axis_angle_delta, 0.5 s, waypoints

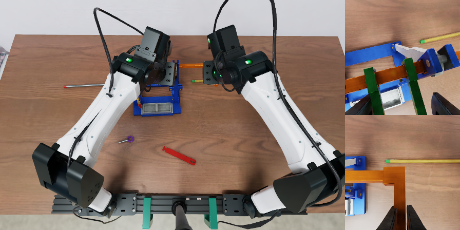R 412 -109 233, 52 1 -85, 4 -100 2, 10. L 414 52 219, 48 -27 -84, -21 -96 18, 52. Camera 60 34 796, 34 -1 -94, 0 -100 1

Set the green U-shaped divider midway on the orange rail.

right position: 0.3 3.6 0.0; rotation: 0.86 0.15 0.49 1.7; gripper: 0.0
left position: 0.0 0.0 0.0; rotation: -0.72 0.34 -0.60 0.2; gripper: 5.2
